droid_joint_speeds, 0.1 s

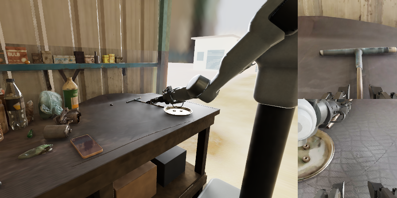R joints 3 -2 -69 134 80 -18 18, 406 -207 134, 62 36 -69, 50 -87 0, 37. L joints 20 -89 29 -47 -48 0 -43, 752 4 18, 94 8 -34, 8 -100 0, 31. Camera -45 863 355, 65 -71 -26, -73 -68 1

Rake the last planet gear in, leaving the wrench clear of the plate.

[0.00, 0.00, 0.00, 0.00, 0.00, 0.00, 0.00, 0.58, -0.12, 0.04, 0.36, 0.09, -0.39, -0.18, -0.05, 0.67]
